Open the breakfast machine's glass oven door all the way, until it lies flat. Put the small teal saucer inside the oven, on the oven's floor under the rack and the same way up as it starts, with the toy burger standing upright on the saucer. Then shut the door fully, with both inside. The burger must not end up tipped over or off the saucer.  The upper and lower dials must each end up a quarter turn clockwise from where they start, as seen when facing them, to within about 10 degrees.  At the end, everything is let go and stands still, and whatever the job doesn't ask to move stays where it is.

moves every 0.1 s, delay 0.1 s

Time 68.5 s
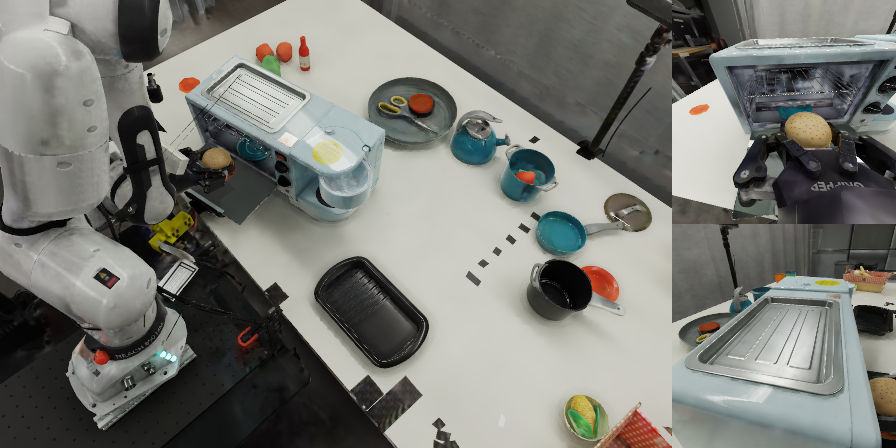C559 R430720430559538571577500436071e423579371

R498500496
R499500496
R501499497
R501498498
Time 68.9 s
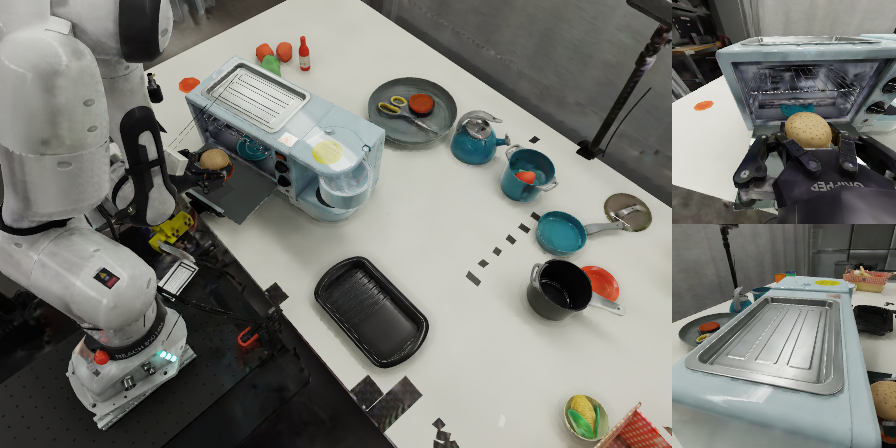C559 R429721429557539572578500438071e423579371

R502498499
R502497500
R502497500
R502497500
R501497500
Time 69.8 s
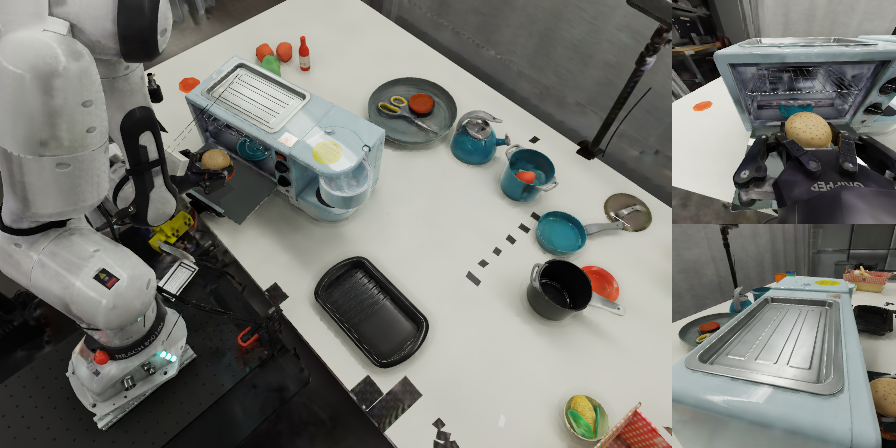C559 R430720429557539572578500438071e423578370

R498500500
hold
hold
hold
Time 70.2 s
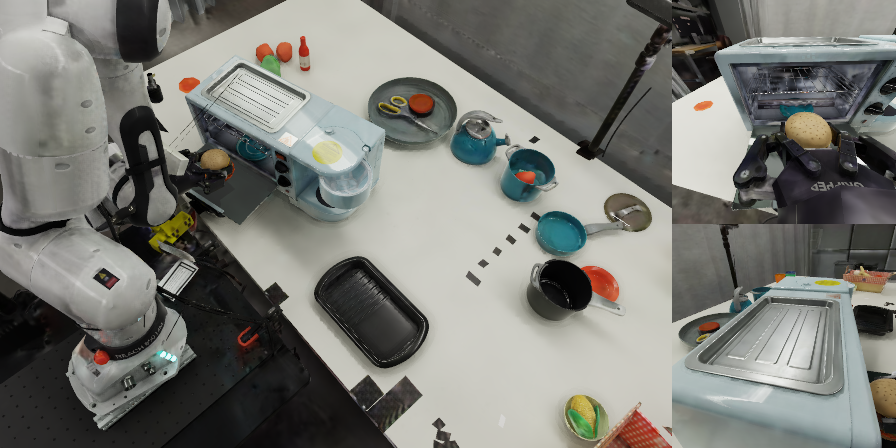C559 R429720429557539572579500438071e423578370

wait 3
R508502509
R516504518
R523504529
R529505537
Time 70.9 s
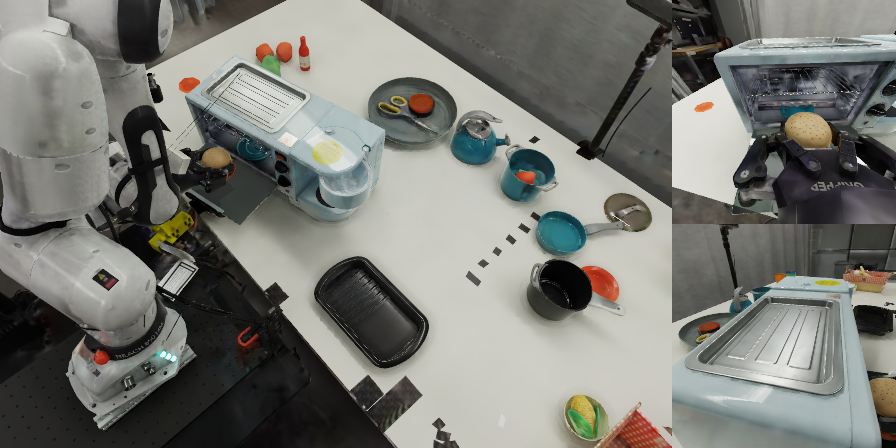C559 R431720431557539573579501438071e424578370

R531505541
R530506543
R527508541498500498490
R524510538497500498490
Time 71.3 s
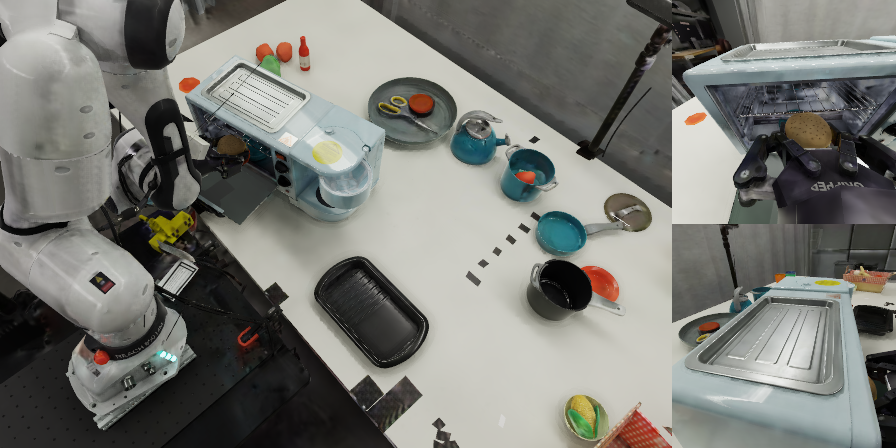C559 R439719441557539573578502438071e428579369

R521510534498500498490
R521508535
R517509530
R514511524
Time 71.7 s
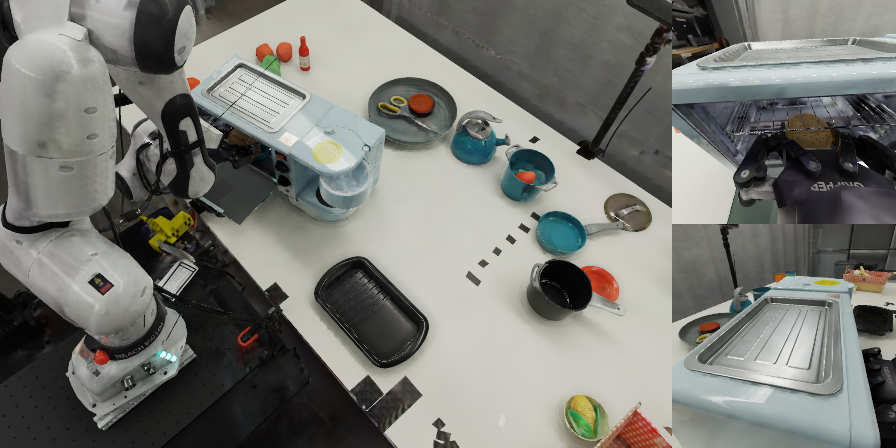C559 R444720448557540572578502438070e430580370

R510514519499499497490e503516516
R508517515e502516517
R506515513
R502514511
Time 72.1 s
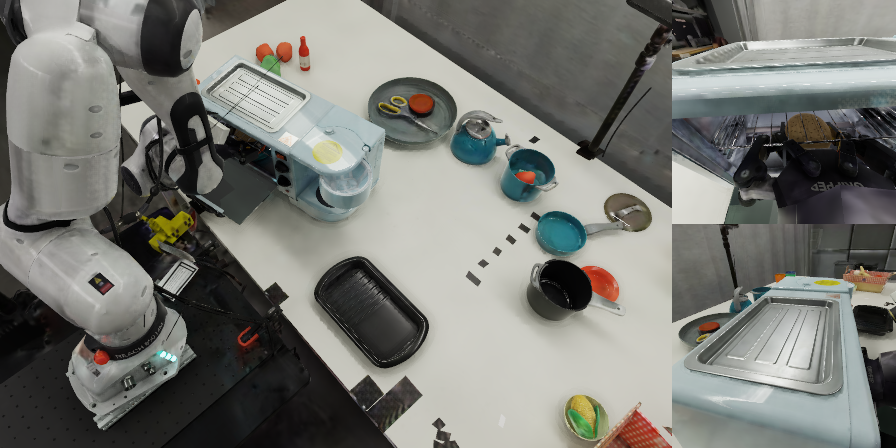C559 R447721451557539572578502438070e432582371

R500512510
R500511508
R500511508
R500511507
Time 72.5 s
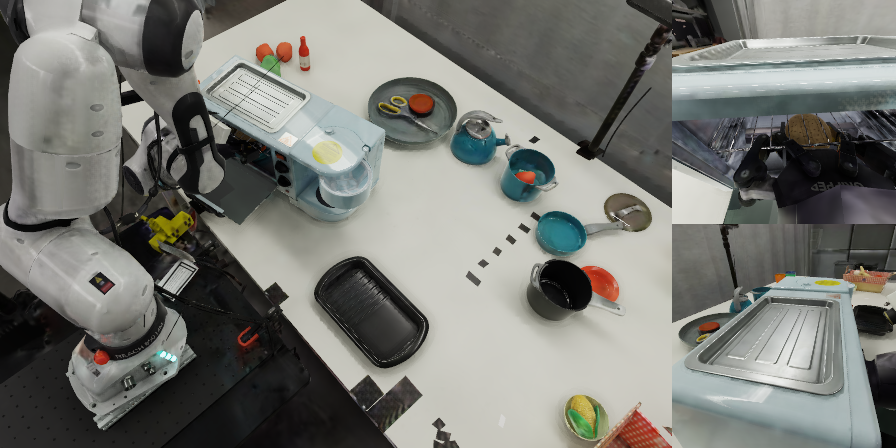C559 R448721452557539572578501438070e432583372

R500510506
R500508504
R500505503
R500502501
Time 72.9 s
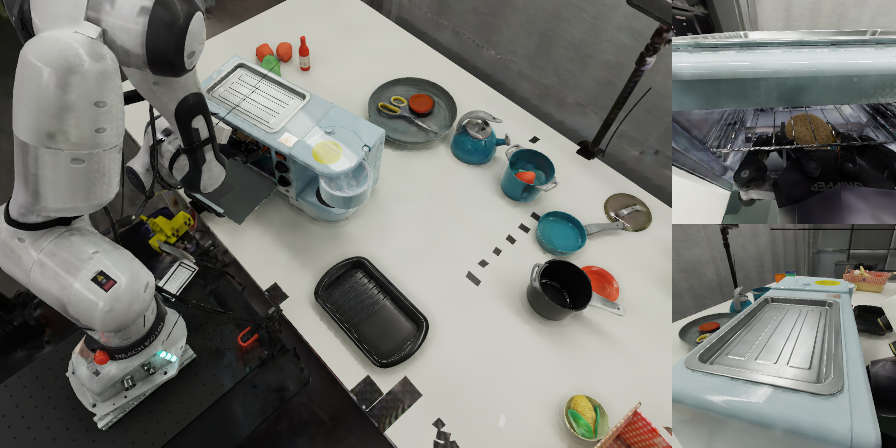C559 R448724454557539572579500438070e431584374

R500502498
R499502497
R499502497
R499502497500500500518
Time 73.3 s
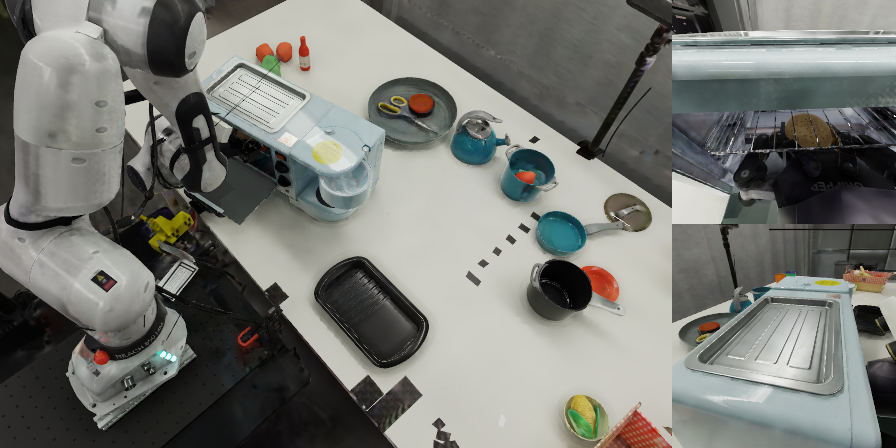C559 R448724454557539572579500438070e432585374

R499502497500500500518
R499502497500500500518
R499501497500500500517
R500499499500500500510
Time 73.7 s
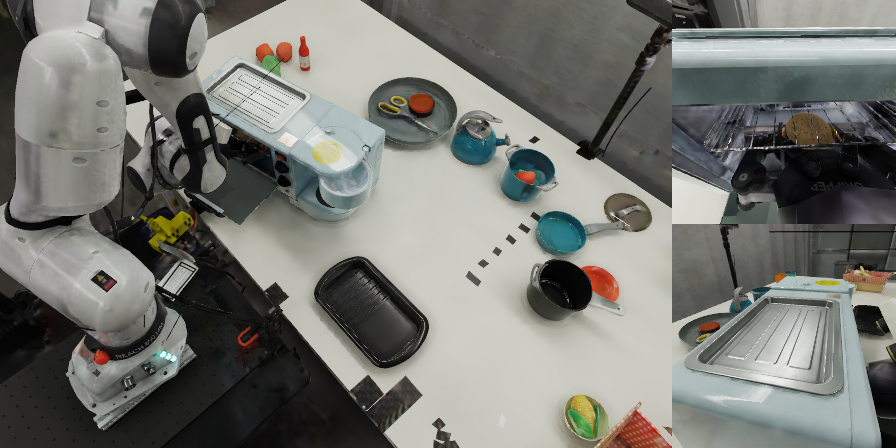C559 R448725454557539572579499438082e432585375

R501494501
R502492503
R502492503
R502492502
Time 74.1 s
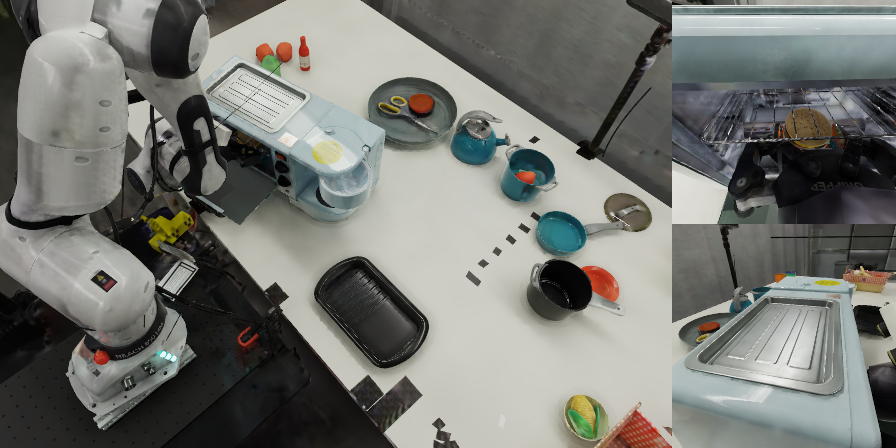C559 R447726453557540572579499438088e432586375

R501493502
R501494501
R500496500
R493496489
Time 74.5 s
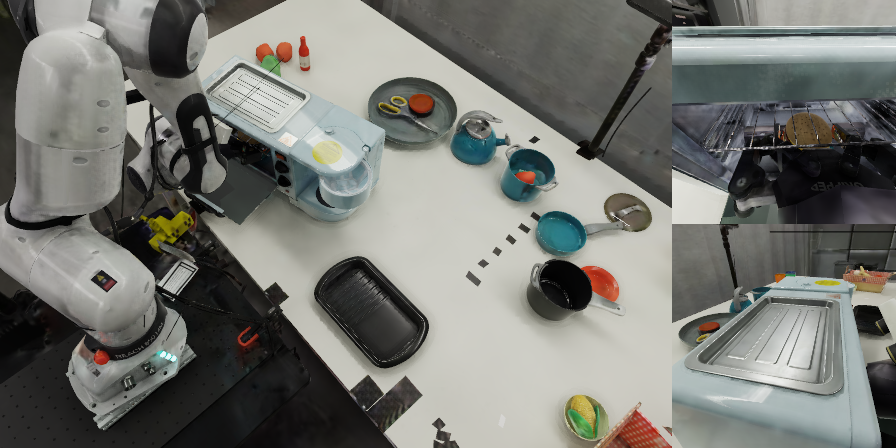C559 R448724454557538572579500438088e432585375

R485494478
R479492468
R476488463
R473485458499502502500
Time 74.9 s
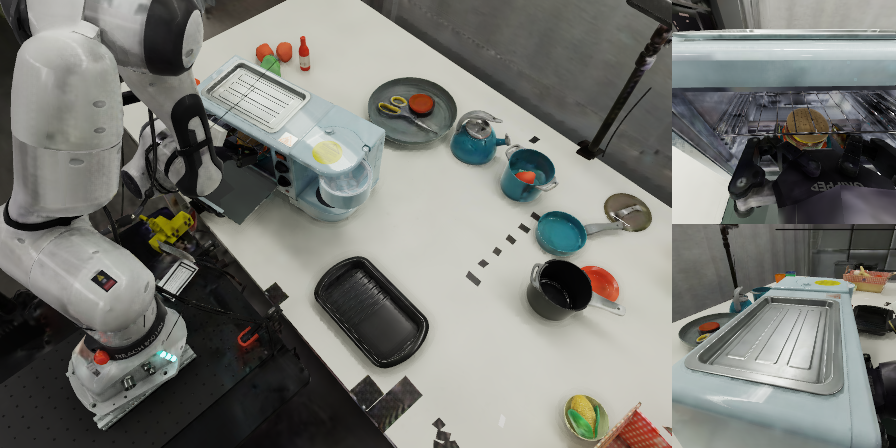C559 R444724450556539573580499440088e430583373

R471482456497502504500
R462480451491502508500
R454479447486501512500
R443482448480500516460
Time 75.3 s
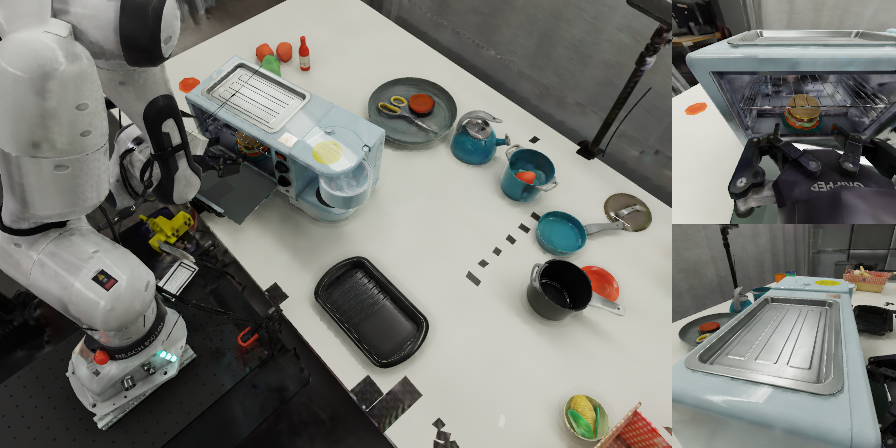C559 R434722439554546571580499440088e424577367

R437484450477499517460
R435488453475498517460
R433492455475498517460
R439502462478499515460
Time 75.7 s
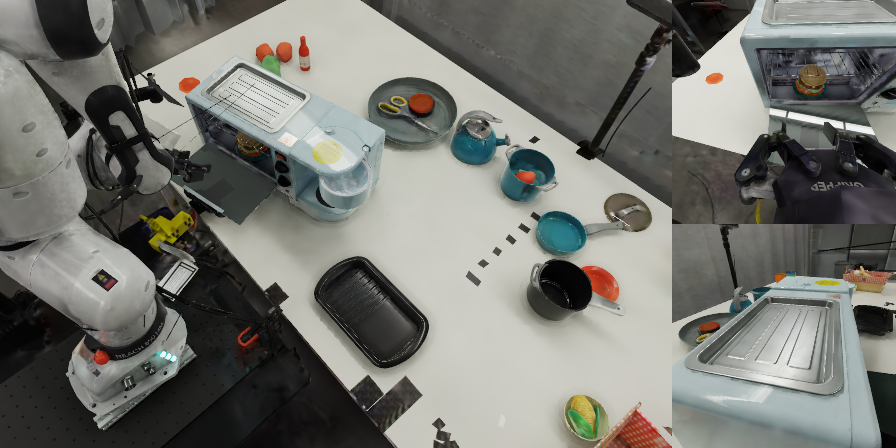C559 R414719425542570557581500442062e414567353

R445511468482499513460
R455523475486500510460
R461533479489500508462
R466541484491501507471
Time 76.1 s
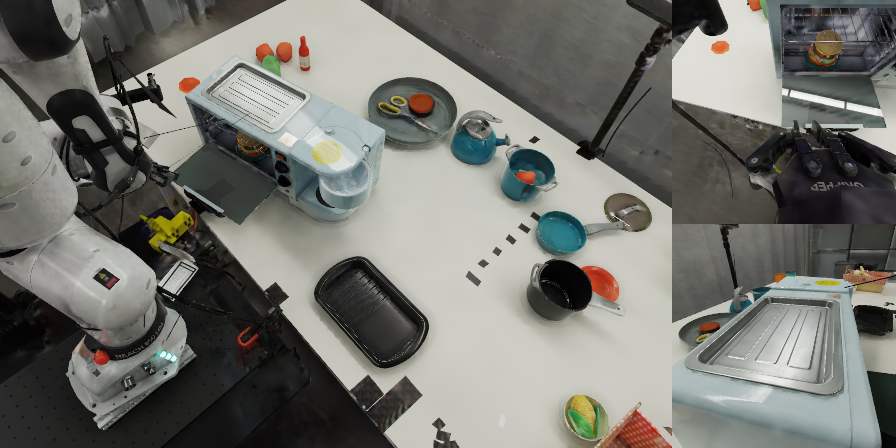C559 R399721417533582546582499443024e409565349

R468545488492502506481
R478543501496503504490
R487540511500503502500
R495538518504502500500
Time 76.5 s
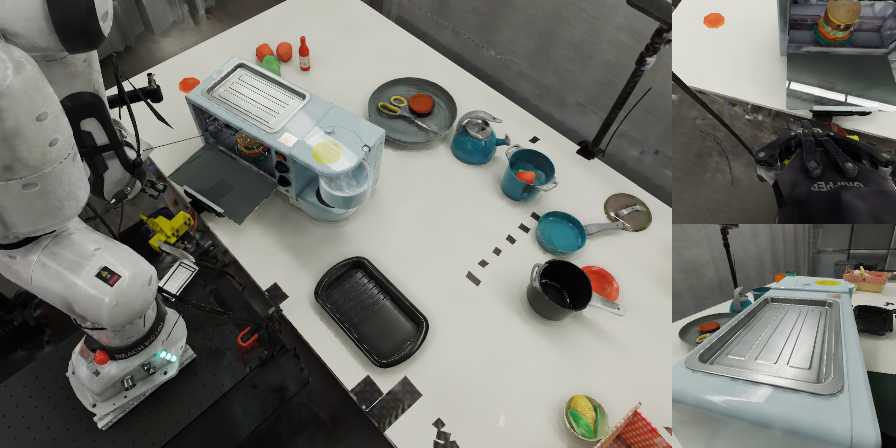C559 R394729414531585542583498444000e413569358

R501537520505502499500
R499530514504502500500
R496523509501503502500
R493516505500503502500
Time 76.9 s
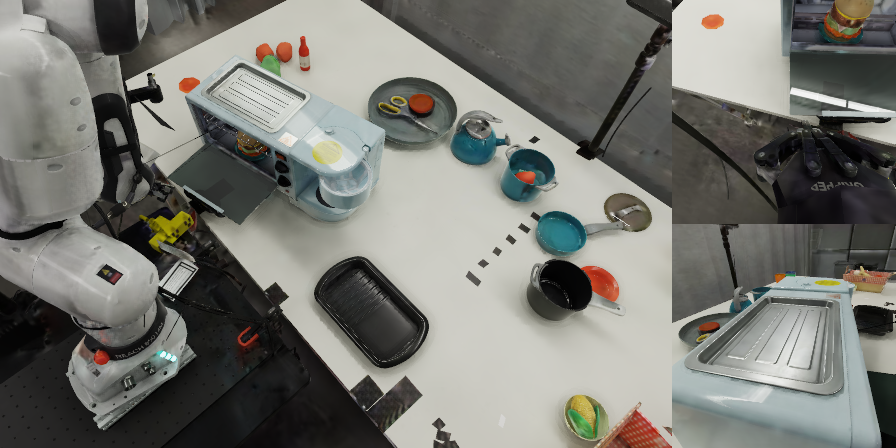C559 R396736418533582546583498444000e417576368

R493510505500502502500e499509512
R494508504
R495507503
R495507501
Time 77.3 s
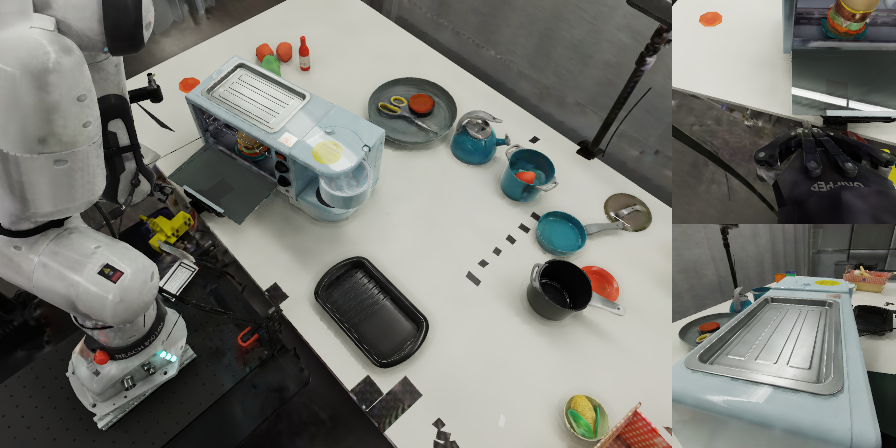C559 R395738419533582546583499444000e418578371

R497506501
R499504500
R500502500
hold
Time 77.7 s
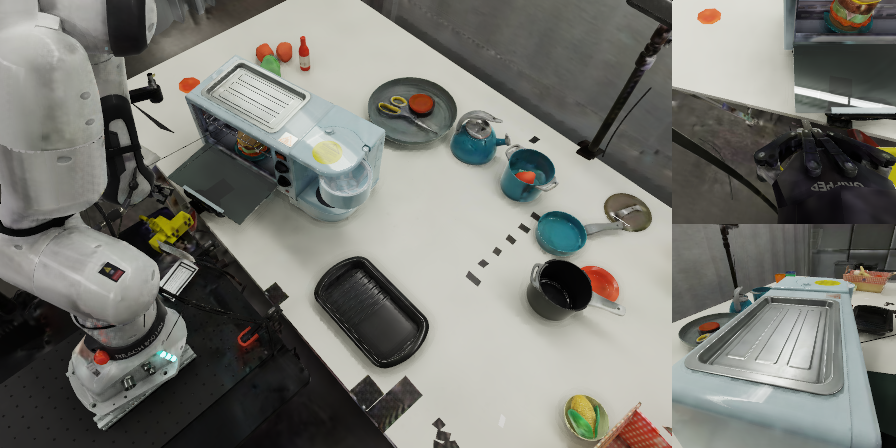C559 R394740419532583545582500443000e418579372

hold
R501498500
R501498500
R501498500
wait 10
R508494509507500496500
R515491519513500492500
R512480515512500492500
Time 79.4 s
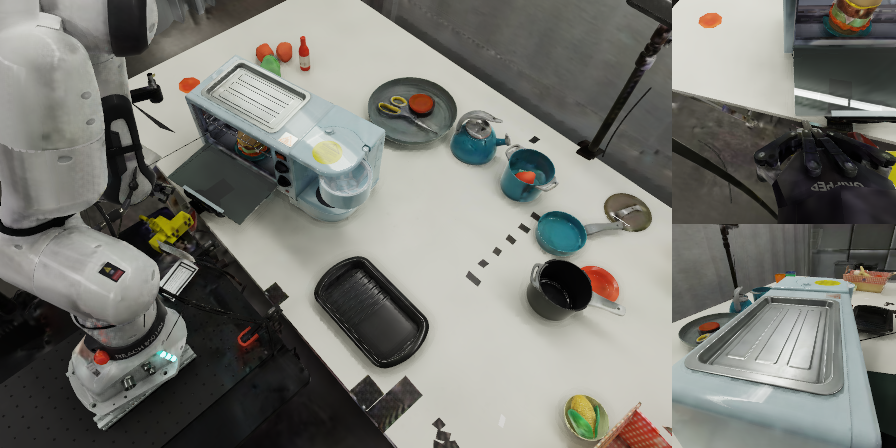C559 R396739421534581548582500443000e417579372

R505471507508500494500
R505457508507500495500
R508443511507501495500
R513435518507501495500
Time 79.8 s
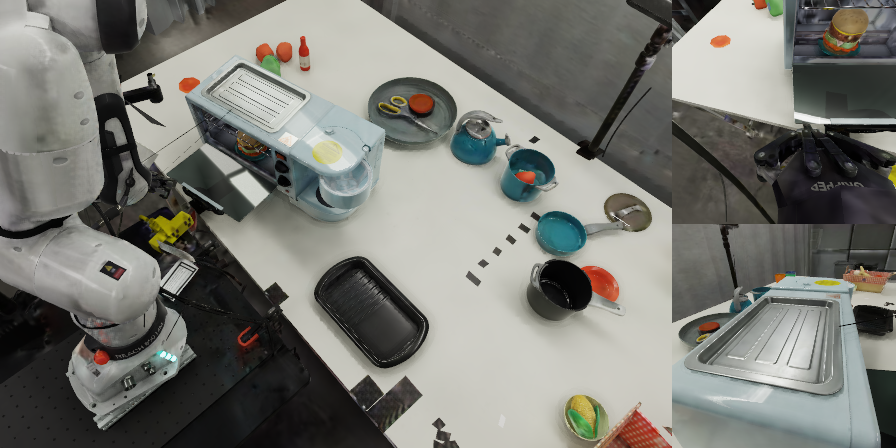C559 R397734423538575554582500443000e415576369

R518432523506501495500
R523437526505500495500
R525444527505500495500
R526455527504500495500
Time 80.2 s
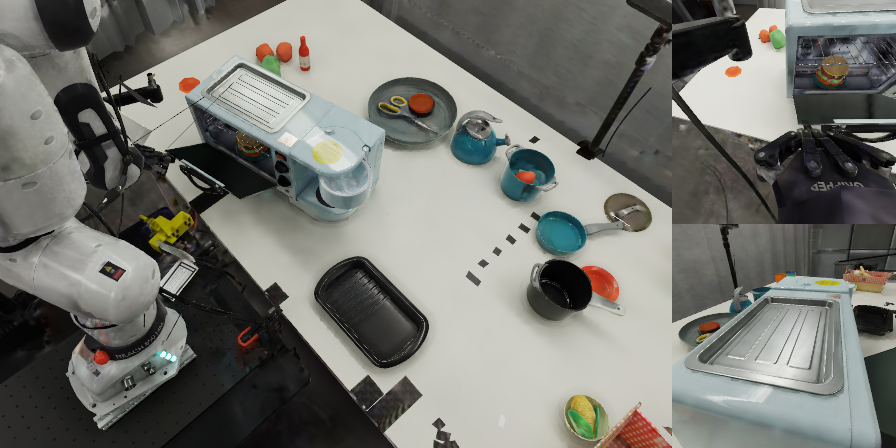C559 R401717431541569560582502443000e409567355

R526464527502501496500
R525474528501501497500
R523481529501501497500
R517489524
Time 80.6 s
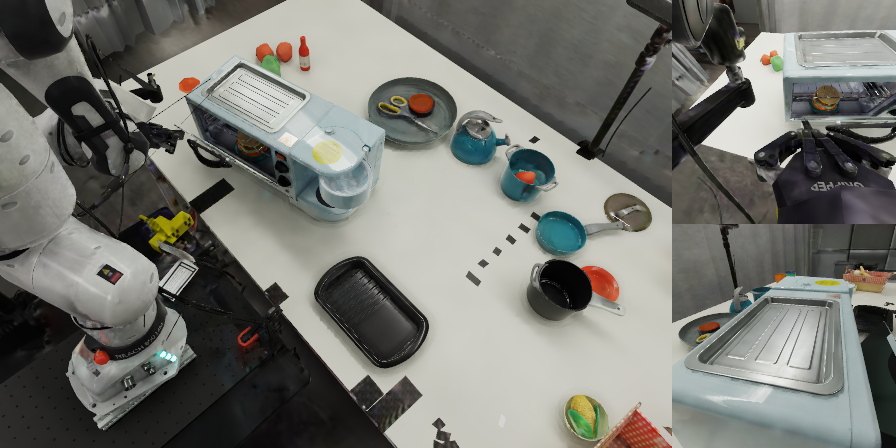C559 R408706438545563564582501442000e407564347

R514494522
R513497521499499499500
R511500520
R510502519
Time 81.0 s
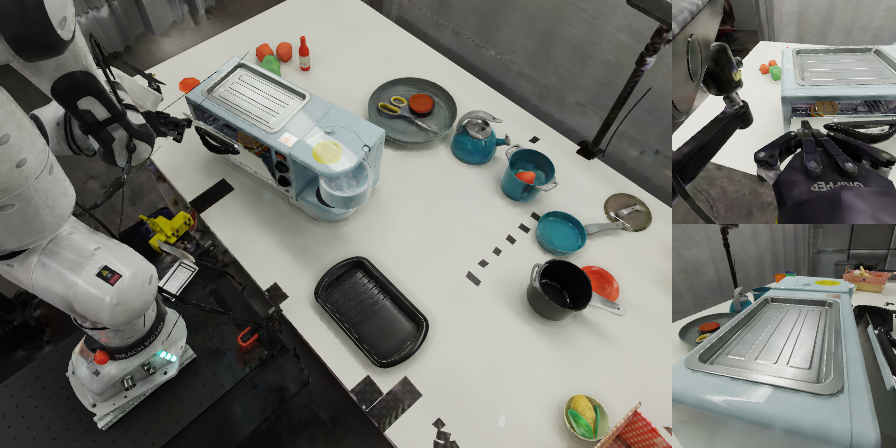C559 R412703443546560565581501442000e408564347

R509505517
R507507516498499500500
R506509516
R506510515
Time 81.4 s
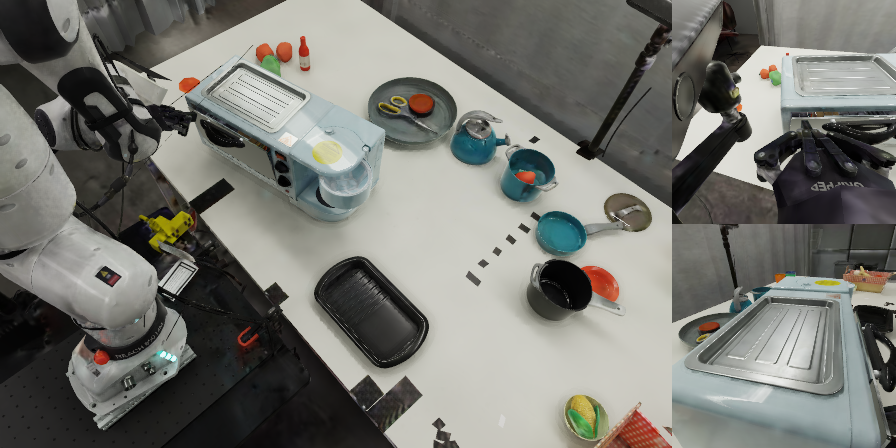C559 R415701447547558566582501442000e409564347

R507510516
R506510514
R505511512
R503511509
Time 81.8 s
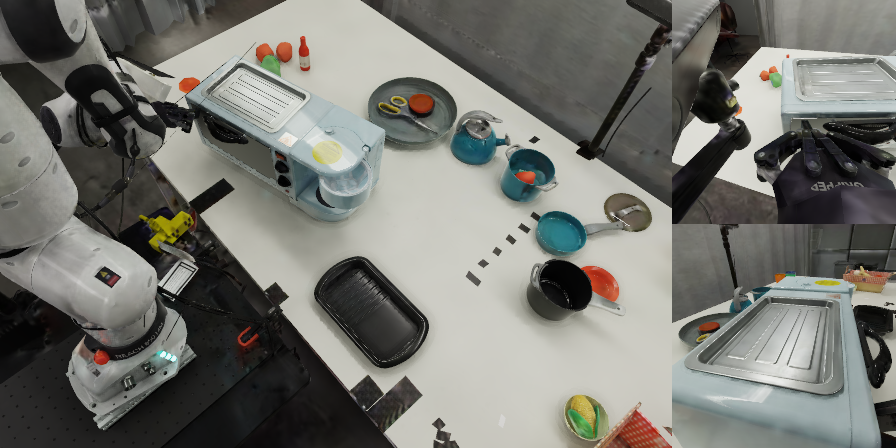C559 R416701449547558567582501442000e410564349

R502511508
R502510507
R502509507
R502508506
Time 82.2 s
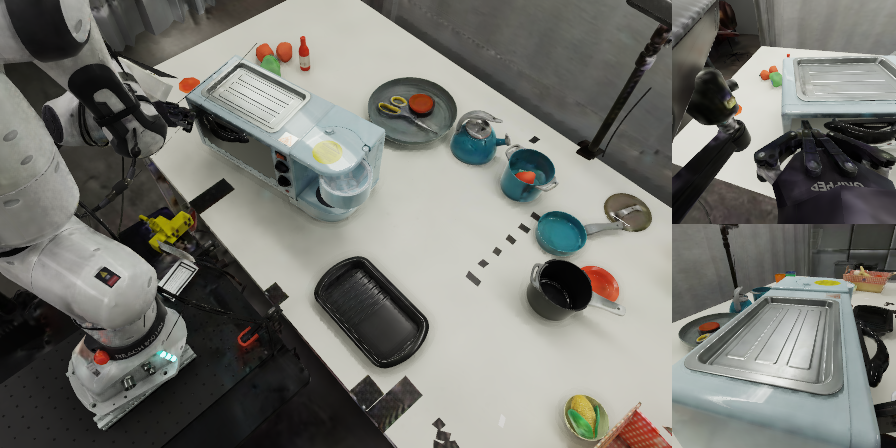C559 R416702450546558567582501442000e411565350

R502506506
R503503506
R503500505
R504498505
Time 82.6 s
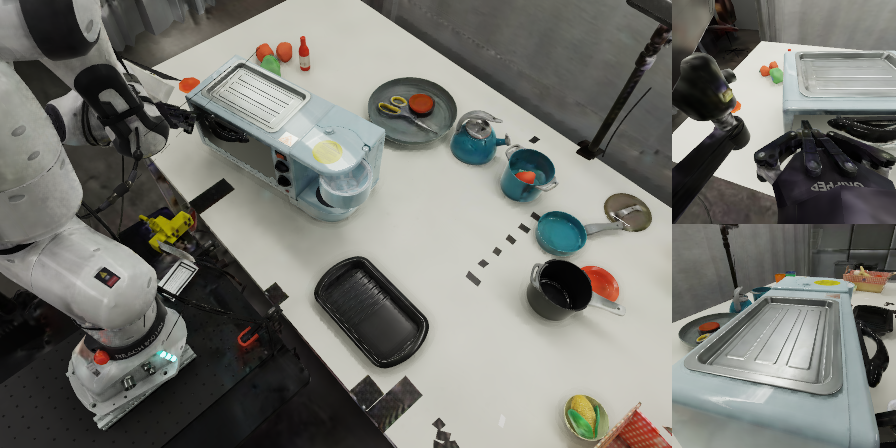C559 R416704450546560565582500443000e412566352

R504497505
R504496504
R504496504
R496494492
R487492479
R478488466
R470483453
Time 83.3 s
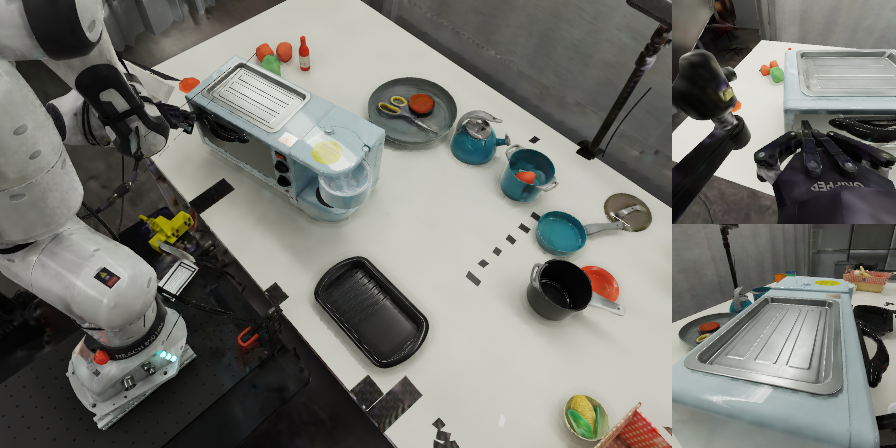C559 R415704450545561565582500443000e412566351

R470478446502501499540
R473474444502500498540
R484477454503501498540
R494482465502501499540
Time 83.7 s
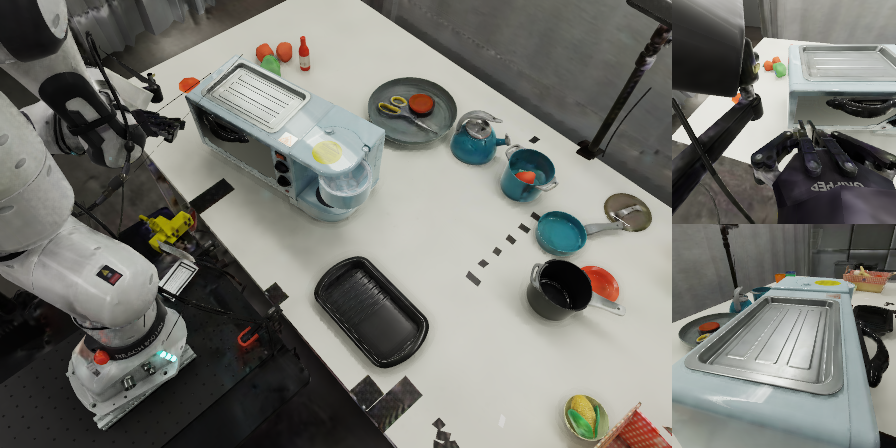C559 R406702441545561565582499443015e406563345

R500488474502502499540
R501494479501502500540
R500497481501502501540
R499499482500502501540
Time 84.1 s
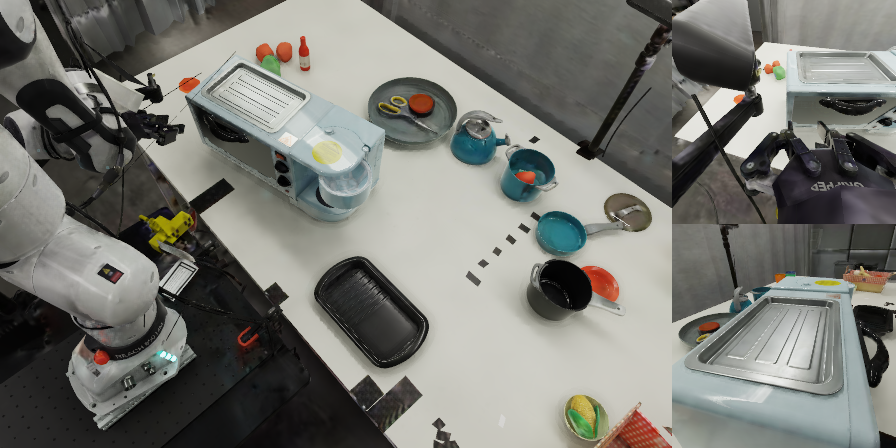C559 R406698438546560566582499443051e402561338

R498497485501501500532
R498495490502501500523
R498495495502500500514
R500496499501500500505
